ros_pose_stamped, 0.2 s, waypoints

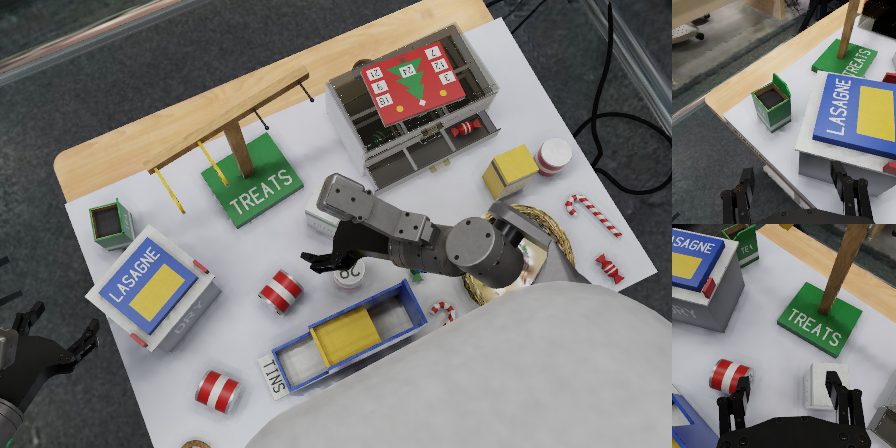R 341 -51 148, 57 53 -63, 70 -72 3, 72. L 385 305 125, 63 -59 -51, -68 -73 0, 72. Camera 123 31 1012, 24 -12 -96, -44 -90 0
right_pose: {position: {x: 0.3406, y: -0.0508, z: 0.1482}, orientation: {x: -0.834, y: -0.344, z: -0.403, w: 0.150}}
right_gripper: {position: 0.0724}
left_pose: {position: {x: 0.3853, y: 0.3052, z: 0.1245}, orientation: {x: 0.807, y: -0.318, z: 0.463, w: 0.181}}
left_gripper: {position: 0.0724}

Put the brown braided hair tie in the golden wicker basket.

right_pose: {position: {x: 0.3290, y: -0.0333, z: 0.1428}, orientation: {x: -0.825, y: -0.373, z: -0.393, w: 0.161}}
left_pose: {position: {x: 0.3662, y: 0.3059, z: 0.1084}, orientation: {x: 0.799, y: -0.339, z: 0.459, w: 0.192}}
